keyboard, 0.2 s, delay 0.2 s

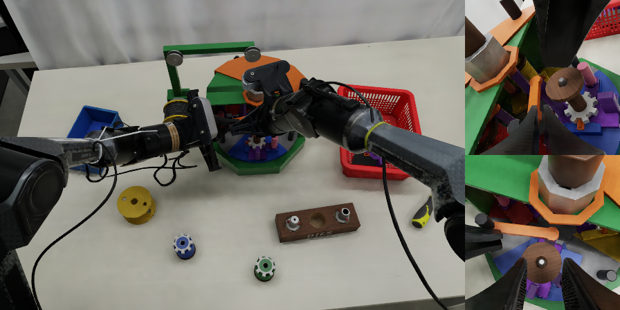R 50 563 412, -23 83 50, 94 5 34, 26. L -12 589 422, 81 36 47, 27 47 -84, 0. Camera 716, -2 86 51, 100 2 0

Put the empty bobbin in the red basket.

R> a1 f1 s1 x1
